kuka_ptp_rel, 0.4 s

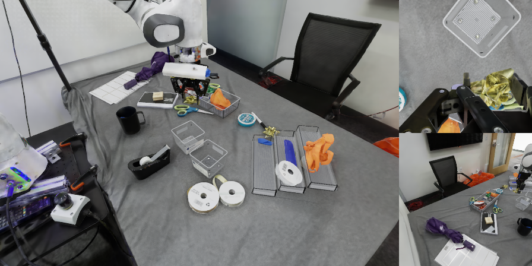R joints -14 25 1 -109 1 132 -57, 601 -141 173, -4 2 -100, -66 75 4, 53. Camera 266 -730 624, 39 63 -68, 82 -57 -5

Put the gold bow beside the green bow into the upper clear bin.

PTP_REL {A1 -2.85, A2 -2.09, A3 -0.85, A4 -4.78, A5 0.00, A6 2.17, A7 -6.05}
GRIP(52.9)
